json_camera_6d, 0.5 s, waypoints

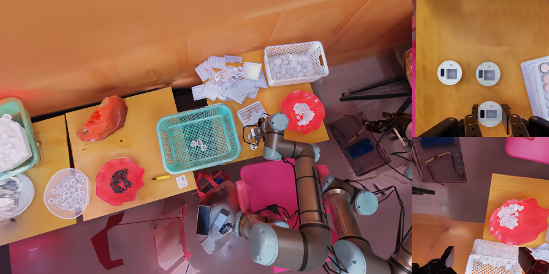R 691 -79 960, -16 -30 94, -94 33 -5, 87. L 297 -20 1242, 0 14 99, -27 -95 14, 35. Camera 1249, 0 -16 -99
{"right": {"position": [0.691, -0.079, 0.960], "rotation": [0.299, 0.892, 0.339, -0.941, 0.335, -0.049], "gripper": 0.087}, "left": {"position": [0.297, -0.020, 1.242], "rotation": [-0.964, 0.263, -0.034, -0.265, -0.954, 0.137], "gripper": 0.035}}

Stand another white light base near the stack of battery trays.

{"right": {"position": [0.691, -0.079, 0.960], "rotation": [0.299, 0.892, 0.339, -0.941, 0.335, -0.049], "gripper": 0.087}, "left": {"position": [0.299, -0.018, 1.249], "rotation": [-0.968, 0.249, -0.027, -0.250, -0.958, 0.139], "gripper": 0.000}}
